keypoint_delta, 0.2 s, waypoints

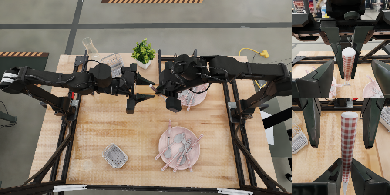R 34 601 272, -73 68 1, 2 0 100, 9. L 9 575 267, 98 18 -3, -3 -2 -100, 46. Camera 910, -2 92 38, 100 2 0

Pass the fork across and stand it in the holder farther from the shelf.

R500500500500500509500500490 L503496503500498502500498502
